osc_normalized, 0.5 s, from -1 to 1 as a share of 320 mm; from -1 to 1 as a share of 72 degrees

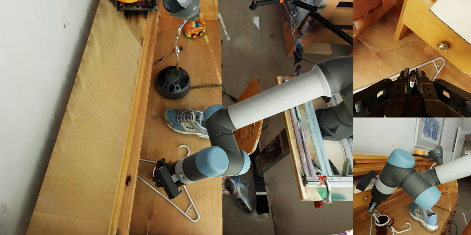R 761 345 186, 56 6 -83, 53 -79 30, 12. Camera 690 519 1049, 3 -44 -90, -100 -7 1

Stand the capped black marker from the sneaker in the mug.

[-0.002, -0.021, -0.082, 0.000, 0.000, 0.000, 1.00]
